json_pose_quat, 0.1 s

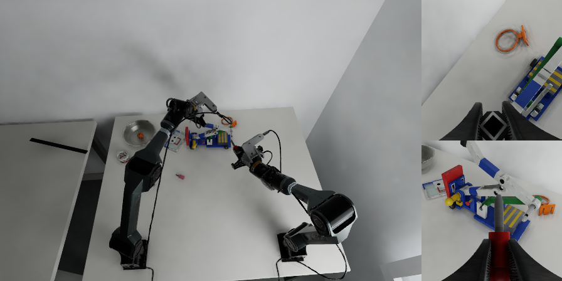R 346 -119 170, 77 43 -46, 52 -85 8, 18. L 517 40 206, 53 -32 -78, -73 -64 -23, 20. Camera -187 15 1029, 57 -2 -82, -4 -100 -1
{"right": {"position": [0.346, -0.119, 0.170], "rotation": [0.108, -0.817, -0.252, -0.507], "gripper": 0.018}, "left": {"position": [0.517, 0.040, 0.206], "rotation": [0.027, 0.846, -0.421, 0.327], "gripper": 0.020}}

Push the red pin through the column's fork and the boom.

{"right": {"gripper": 0.000}, "left": {"rotation": [0.028, 0.846, -0.421, 0.327], "gripper": 0.000}}
